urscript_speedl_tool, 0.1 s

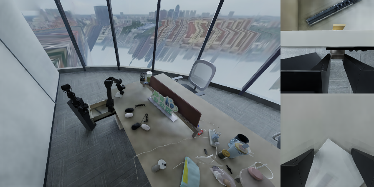R -287 975 1124, 18 98 7, 44 -1 -90, 64. L -783 1133 889, 33 92 22, 51 3 -86, 18. Camera 991, 0 66 75, 100 0 0

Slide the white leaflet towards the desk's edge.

speedl(in_tool([-0.070, 0.004, -0.015, 0.00, 0.00, 0.00]), a=5) # right
rq_move(64) # right
speedl(in_tool([0.000, 0.000, 0.000, 0.00, 0.00, 0.00]), a=5) # left
rq_move(218) # left
